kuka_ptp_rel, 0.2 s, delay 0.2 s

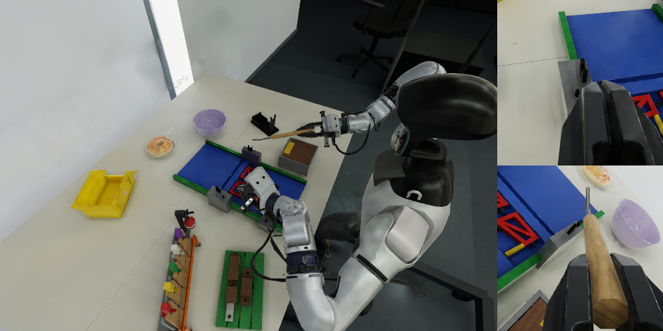R joints -18 -113 43 -51 50 -9 -33, 274 -143 178, 88 40 -27, 48 -66 57, 12. L joints -35 64 -26 -39 -91 28 51, 340 115 156, 91 -23 -36, -23 -97 3, 0. Camera 143 435 701, 31 -56 -77, -88 -48 0

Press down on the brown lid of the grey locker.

R: PTP_REL {A1 -1.48, A2 1.29, A3 -1.31, A4 0.75, A5 5.67, A6 1.85, A7 -0.08}
R: GRIP(0.0)
L: PTP_REL {A1 -3.83, A2 -3.98, A3 -3.24, A4 0.70, A5 0.78, A6 1.99, A7 -0.05}
